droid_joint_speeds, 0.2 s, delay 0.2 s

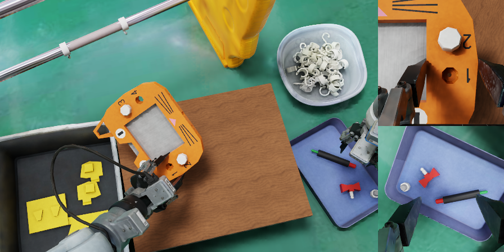R joints 9 22 -81 89 -14 20 -56, 322 -401 172, -16 5 -99, 71 70 -8, 65. L joints 43 -28 44 -117 -18 11 -12, 370 38 271, 59 -63 -51, -81 -43 -40, 55. Camera 114 61 1193, 35 -8 -94, -21 -98 0

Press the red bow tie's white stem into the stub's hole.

[-0.30, 0.28, -0.15, -0.42, -1.56, 0.60, 1.28, 0.36, -0.59, -0.04, 0.11, -0.05, 0.84, 0.45, 1.41, 0.60]
